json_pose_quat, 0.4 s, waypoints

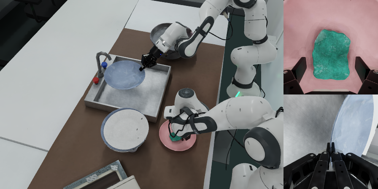R 612 -213 139, 51 54 -67, 49 46 74, 5. L 310 94 24, -2 1 -100, 77 -64 -2, 82. Camera 301 799 1192, 19 -60 -77, -96 -29 0
{"right": {"position": [0.612, -0.213, 0.139], "rotation": [0.143, 0.355, 0.841, 0.382], "gripper": 0.005}, "left": {"position": [0.310, 0.094, 0.024], "rotation": [0.008, -0.905, -0.426, 0.006], "gripper": 0.082}}

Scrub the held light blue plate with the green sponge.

{"right": {"position": [0.553, -0.221, 0.173], "rotation": [0.117, 0.356, 0.876, 0.304], "gripper": 0.000}, "left": {"position": [0.313, 0.097, 0.017], "rotation": [0.001, -0.904, -0.427, 0.003]}}
